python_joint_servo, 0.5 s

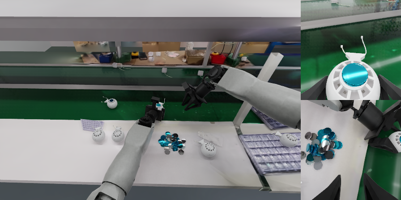R joints -72 -38 80 67 -27 -8 74, 694 -112 148, -14 60 -79, 98 22 0, 31. L joints 26 3 -22 -63 12 15 2, 814 18 13, 88 -33 -33, -35 -94 1, 67. Torso joints -380. Base. Camera 156 57 672, 74 1 -67, 1 -100 0
right.servo_j([-1.251, -0.662, 1.405, 1.163, -0.471, -0.137, 1.296])
right.gripper.move(0.031)
left.servo_j([0.451, 0.055, -0.391, -1.093, 0.208, 0.269, 0.037])
left.gripper.move(0.067)
torso.move(-0.380)
base.move(0.000, 0.000, 0.000)

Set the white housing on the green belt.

right.gripper.move(0.033)
left.servo_j([0.443, 0.064, -0.391, -1.112, 0.209, 0.290, 0.032])
left.gripper.move(0.084)
